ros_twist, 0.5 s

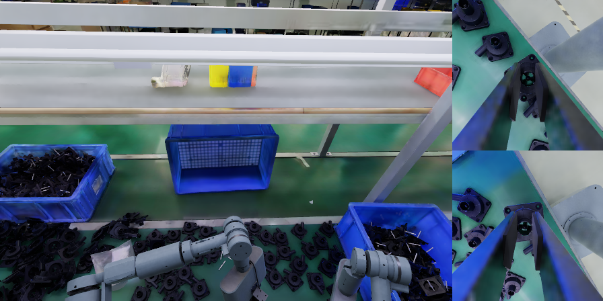R 237 -334 96, -9 -15 -98, -86 52 0, 17. L 241 -95 98, -36 -22 -91, -76 63 15, 16. Base. Camera 72 1 865, 76 -1 -65, 0 -100 2

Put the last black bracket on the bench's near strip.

right_twist: {linear: {x: 0.003, y: 0.002, z: -0.027}, angular: {x: 0.02, y: 0.00, z: 0.00}}
right_gripper: {position: 0.000}
left_twist: {linear: {x: 0.007, y: 0.006, z: -0.030}, angular: {x: -0.08, y: -0.08, z: -0.20}}
left_gripper: {position: 0.000}
cmd_vel: {linear: {x: 0.000, y: 0.000}, angular: {z: 0.000}}
